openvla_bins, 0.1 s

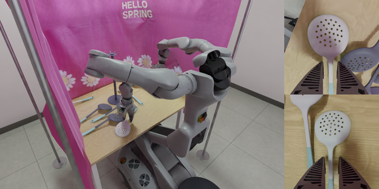R 142 -58 1616, -11 89 44, 72 -24 65, 43. L -102 181 1267, -3 69 72, -94 -28 22, 43. Camera 897, 0 -83 -57

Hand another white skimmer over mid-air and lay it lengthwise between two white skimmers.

128 128 128 128 128 128 94 128 128 128 128 128 128 87
